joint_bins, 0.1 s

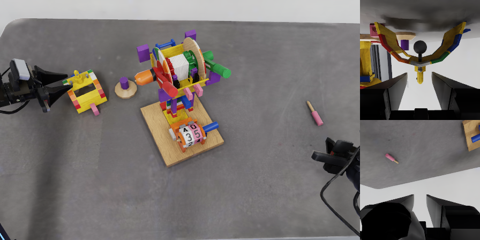R joints -5 35 45 -44 -4 10, 236 -312 233, 82 0 -57, 13 97 18, 20. L joints 21 124 78 -4 71 51, 488 310 90, 51 -82 -26, 85 53 1, 38. Camera 8 -2 700, 51 -2 -86, 0 -100 2

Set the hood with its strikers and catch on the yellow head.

128 128 128 128 128 128 62 128 128 128 128 128 128 107
